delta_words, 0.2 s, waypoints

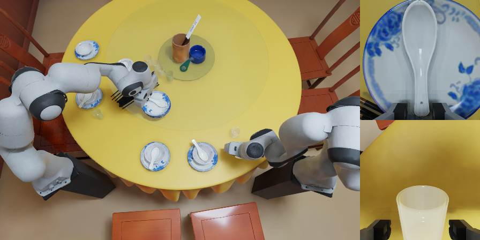R 321 1224 328, 5 97 25, -98 0 19, 62. L -193 1153 631, 0 100 0, -42 0 -91, 25. Camera 1264, -1 92 39, 100 1 0

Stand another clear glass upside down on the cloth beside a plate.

R close 1 L left 1 up 15 tipaway 0 open 2
